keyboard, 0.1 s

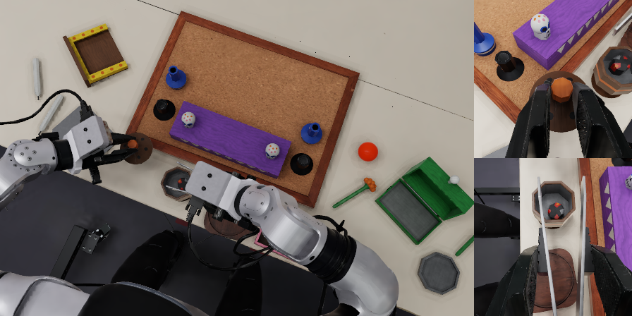R -42 725 110, -54 79 28, 40 -4 92, 40. L -188 745 193, 77 57 28, 35 0 -94, 17. Camera 849, 0 97 22, 100 0 0

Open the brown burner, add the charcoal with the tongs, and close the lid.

R> d4 r3 s1 i1 e2 j1 x3 L> d9 r1 s7 e2 x17
